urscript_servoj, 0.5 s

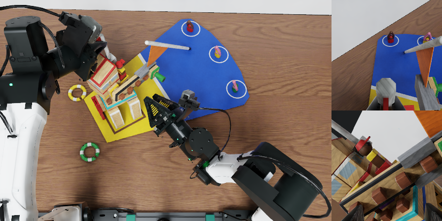R joints 47 102 27 80 6 47, 314 56 190, 75 65 9, 50 -48 -72, 45. L joints 3 79 78 -34 39 27, 393 175 329, 68 -58 -44, -67 -74 -6, 8. Camera 15 40 893, 36 -3 -93, 0 -100 3
servoj([0.8221, 1.7864, 0.4781, 1.4006, 0.0973, 0.8137]) # right
rq_move(142) # right
servoj([0.0565, 1.3863, 1.3673, -0.5872, 0.6766, 0.4789]) # left
rq_move(234) # left

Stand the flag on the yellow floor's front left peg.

servoj([0.8222, 1.7835, 0.4709, 1.3978, 0.0969, 0.8149]) # right
rq_move(140) # right
servoj([0.0568, 1.3971, 1.3425, -0.5816, 0.6601, 0.4697]) # left
rq_move(255) # left
